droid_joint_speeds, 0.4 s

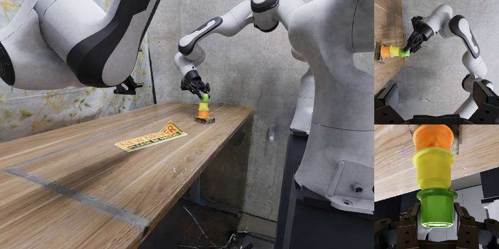R joints -41 44 39 -97 1 86 -10, 477 -228 135, -66 45 -60, -57 -82 1, 34. L joints 63 31 -36 -117 -55 85 4, 498 259 266, 2 -100 0, 1 0 100, 85. Camera 119 753 254, 41 -88 -25, -91 -42 0

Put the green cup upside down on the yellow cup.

[0.01, 0.03, -0.01, 0.00, -0.01, 0.02, 0.00, 1.00, 0.00, 0.00, 0.00, 0.00, 0.00, 0.00, 0.00, 0.00]
